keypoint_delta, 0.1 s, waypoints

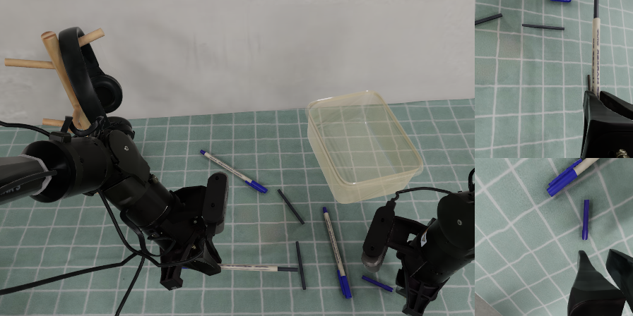R 233 595 203, -4 100 1, 48 1 88, 24. L -56 538 213, 48 85 -22, -7 -21 -98, 8. Camera 641, -3 80 60, 100 4 0

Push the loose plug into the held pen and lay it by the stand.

R493516501499500497502499505 L499500501502501506501498491
